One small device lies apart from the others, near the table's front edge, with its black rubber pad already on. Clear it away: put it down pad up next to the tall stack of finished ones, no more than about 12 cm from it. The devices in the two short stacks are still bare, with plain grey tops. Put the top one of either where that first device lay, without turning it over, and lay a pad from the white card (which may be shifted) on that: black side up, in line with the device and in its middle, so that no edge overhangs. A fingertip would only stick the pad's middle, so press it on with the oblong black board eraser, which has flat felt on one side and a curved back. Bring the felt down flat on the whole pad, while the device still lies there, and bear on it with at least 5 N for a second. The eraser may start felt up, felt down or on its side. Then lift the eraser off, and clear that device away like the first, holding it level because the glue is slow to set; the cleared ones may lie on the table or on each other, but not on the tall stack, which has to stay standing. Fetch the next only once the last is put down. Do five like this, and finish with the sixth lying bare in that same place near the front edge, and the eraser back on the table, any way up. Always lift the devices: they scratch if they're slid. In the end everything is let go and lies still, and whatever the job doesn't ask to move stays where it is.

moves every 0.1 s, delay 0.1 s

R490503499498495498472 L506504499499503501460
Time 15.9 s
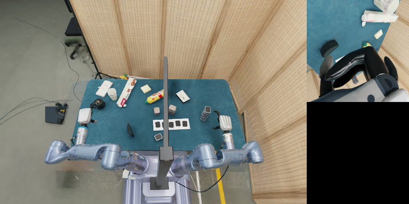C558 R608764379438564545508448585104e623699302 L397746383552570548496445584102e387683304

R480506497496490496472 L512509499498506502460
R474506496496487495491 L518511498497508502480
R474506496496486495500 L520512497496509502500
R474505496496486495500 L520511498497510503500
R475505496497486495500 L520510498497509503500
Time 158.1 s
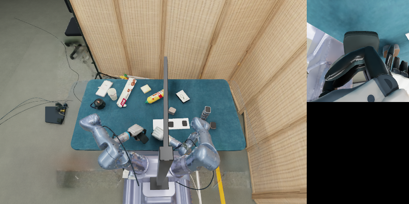C558 R508809365496600494412500548057e571720349 L475793357544581461566500575046e414700348

hold
hold
R500500499500500500514
hold
R500500500500500500514
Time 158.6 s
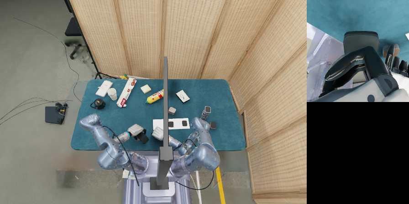C558 R508810365496600494412500548058e571720348 L475793357544581461566500575046e414700348

R500500500500500500510
R500495500500500500509
R500491500499500500507
R500484502500501500505
R500480503
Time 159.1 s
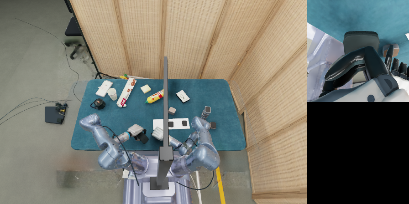C558 R508806364497600493412500548069e572718349 L475793357544581461566500575046e414700348

R506479506498505502495
R514479510496510503495
R524484516495514503500
R530490518494517504500
R534493520494518505500
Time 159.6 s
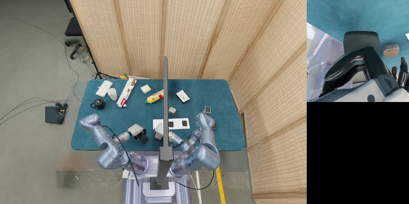C558 R514799368491599488420500560069e577712351 L475793357544581461566500575046e414700348

R534494519494517506500
R521497512497509503500
R520498511498509503500
R526498514496514505500
R535498520496517505500
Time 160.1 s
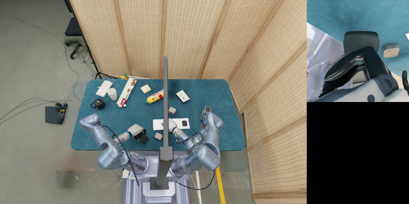C558 R529797375477596483439500580069e588708348 L475793357544581461566500575046e414700348

R534499519496517506500
R534500519496517507500
R534500519496517507500
R535501519497516506500
R534502519498516507500
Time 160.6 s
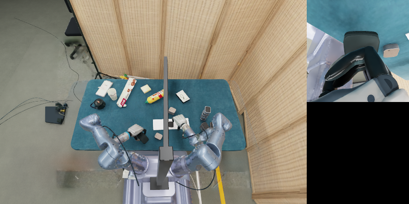C558 R546797384459590485466500594069e597705344 L475793357544581461566500575046e414700348

R533503518498516507500
R530504516499515506500
R521503511500510504500
R516504508500508504500
R514505508499508504500
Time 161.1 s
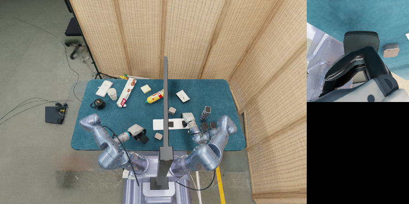C558 R558799391447585494488500599069e602705340 L475793357544581461566500575046e414700348

R513505508499507503500
R509504506500505503500
R507503504500504502500
R504504503500503501500
R503506502500503501500
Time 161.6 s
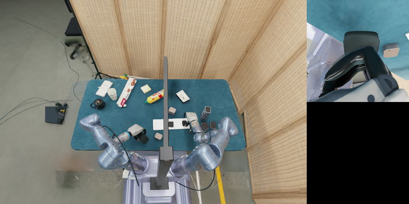C558 R563801394444583498496500600069e603706338 L475793357544581461566500575046e414700348

R503507501500503502500
R502505501
R500503501
R499503501
R500502501
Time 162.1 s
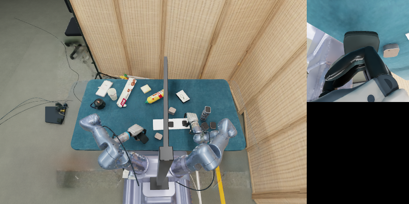C558 R564804394442582500499500600069e603709337 L475793357544581461566500575046e414700348

hold
hold
hold
R500508501
R500516501
R499516499
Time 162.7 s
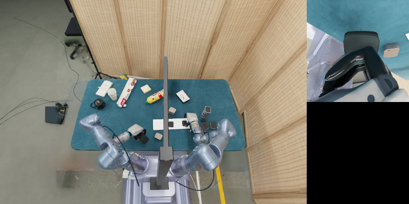C558 R564807395442582500499499600069e602711337 L475793357544581461566500575046e414700348

R499512498
R500507499
R500504499
R500502500500500500485
R500501500500500500485
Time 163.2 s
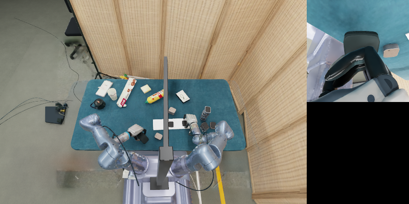C558 R564810394442582500499500600059e601714336 L475793357544581461566500575046e414700348

R500500499500500500477
R500500499499500500482
R500501500499500500487
R501501500500500499487
R500501500500500499487
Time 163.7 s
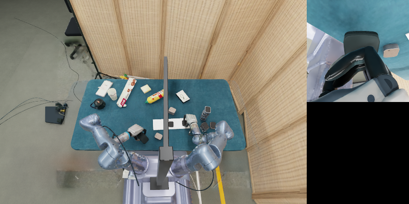C558 R564810394442582500499500600050e601714336 L475793357544581461566500575046e414700348

hold
R500496500
R500492499
R496482498500496500490
R492473498501492500490
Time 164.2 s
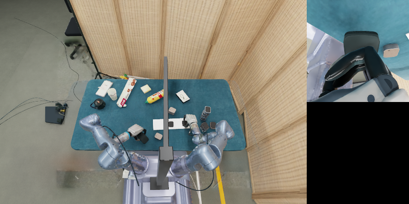C558 R563807393442582498498501600050e602712337 L475793357544581461566500575046e414700348

R482477493501487500490
R474485488501484500490
R477491489500487500490
R477493489501488500490
R473494487501485500490
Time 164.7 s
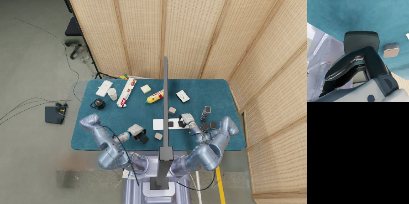C558 R553800388444582486476500597050e603704339 L475793357544581461566500575046e414700348

R476495488500487500490
R477495489501487499490
R472496487501485499490
R475497488500487500490
R475498488500487500490
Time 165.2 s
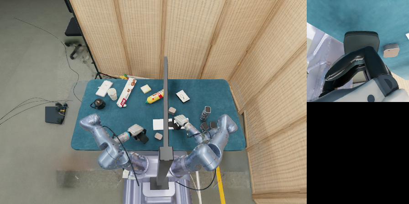C558 R539798381449582472453501588050e601703342 L475793357544581461566500575046e414700348

R471498485501485500490
R475498488501487501490
R475500488500487500490
R472501487501485499490
R474500488501487500490
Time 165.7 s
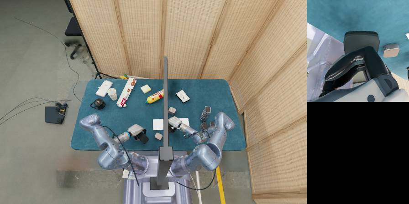C558 R526798374458582461433500574050e597702345 L475793357544581461566500575046e414700348

R475502487500487500490
R473503487500485500490
R475502487500487500490
R480504490501489500490
R482505492501490501490
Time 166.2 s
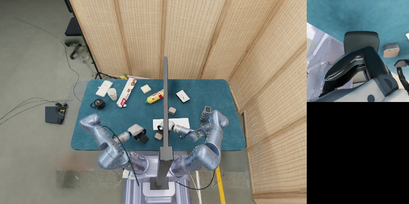C558 R515800368467581452419501558050e590703349 L475793357544581461566500575046e414700348

R484505492501491500490
R488504494501493500490
R489503495500495500490
R494502498501497500490
R496502498501497500490
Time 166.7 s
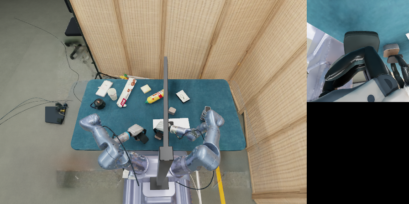C558 R509802365472582449413501549050e586705351 L475793357544581461566500575046e414700348

R497504499
R496506499500497500490
R496506499
R498505500
R498504499
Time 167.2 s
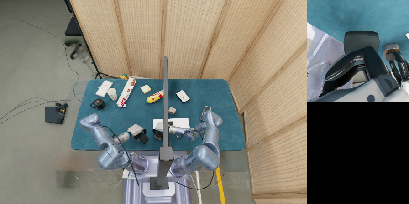C558 R508805365474582449412501547050e585706351 L475793357544581461566500575046e414700348

R499502499
hold
hold
hold
hold
hold
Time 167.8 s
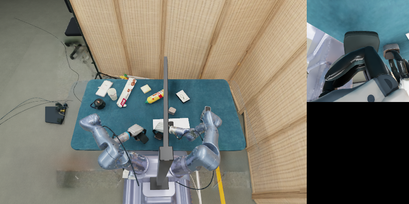C558 R508805365474582449411501546050e584707351 L475793357544581461566500575046e414700348

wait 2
R499500500
R498500500
R499501500
hold
R499501501
R499502500
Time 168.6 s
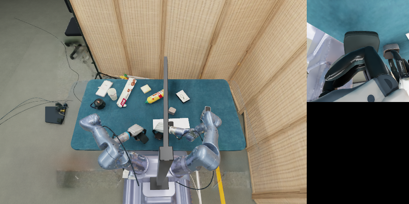C558 R508806365474582449411501546050e584707351 L475793357544581461566500575046e414700348

R500502500
R500502500
R501503500
R500500500
R500500500
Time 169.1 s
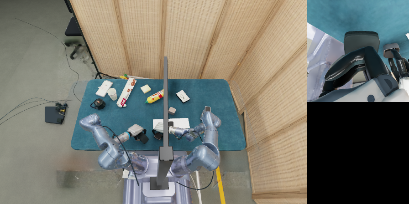C558 R507806365473582449411500546050e584708351 L475793357544581461566500575046e414700348

hold
hold
R501500500500500500520
R501500500500500500520
R500500500500500500511
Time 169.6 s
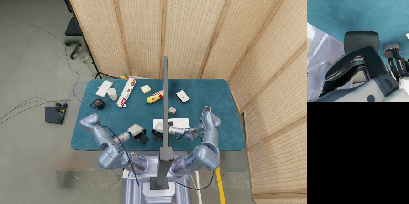C558 R507806365473582449411500546054e584708351 L475793357544581461566500575046e414700348

R500500501500500500505
hold
hold
hold
R500495501
R500490501
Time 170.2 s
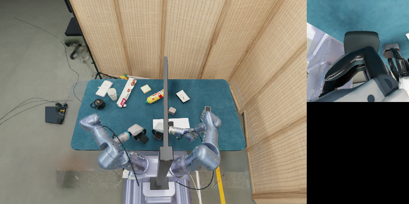C558 R508806365474582449411500546060e584707351 L475793357544581461566500575046e414700348

R499483500
R499479500
R499486501
R500496501
hold
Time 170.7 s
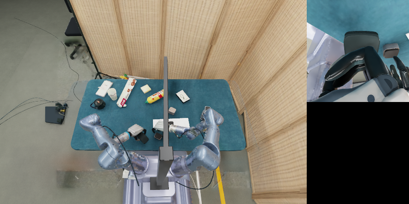C558 R508799365473582449411500546060e586702352 L475793357544581461566500575046e414701348

hold
R511499501500500500514 L513501502500497500490
R522498503500500500514 L526503505500495500490
R531498506501500500508 L536501505499493498490
R533498507 L536500507500493499490
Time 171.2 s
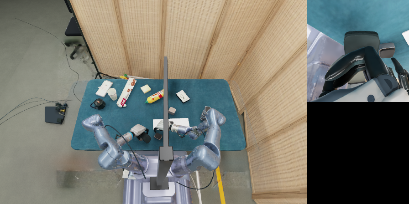C558 R513798366473581448411500546070e588700351 L481794359546581464562500578046e417704348

R534498507 L538500507499493499490
R522499505 L525500504499495499490
R521499505 L524502503499495499490
R526498504 L528504506500494500490
R531499506 L533503506500494499490
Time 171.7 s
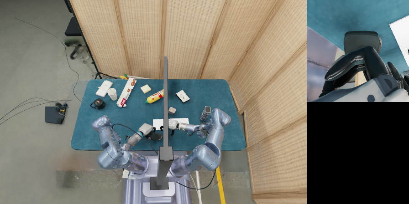C558 R526797368472581449411499546070e593697349 L496795362549581469553500585046e426712350

R521499504 L523503505500495500490
R517498504 L514508502500496500490
R516498503 L509512502
R516500503 L507513501500498500490
R513500502 L506510500
